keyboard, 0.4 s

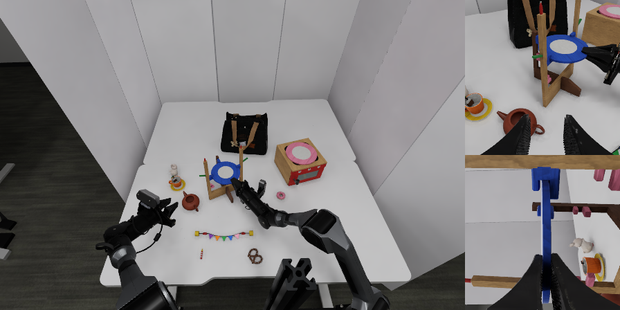R -8 811 603, -60 -2 80, -3 100 0, 6. L -228 707 431, 46 44 77, 86 1 -51, 26. Camera 961, -1 73 68, 100 2 0

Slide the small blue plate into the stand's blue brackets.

R> a1 w3 e1 x6
